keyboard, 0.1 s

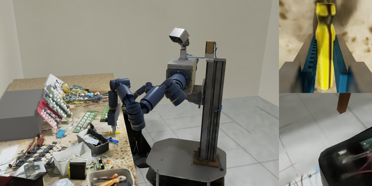R -137 1013 2501, -73 65 22, 28 -1 96, 92. L -155 826 1561, 0 100 0, 10 0 99, 12. Base. Head 53 43. Camera 851, 0 34 94, 100 0 0

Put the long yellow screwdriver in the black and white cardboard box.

R> x1 L> a1 r19 s2 x12
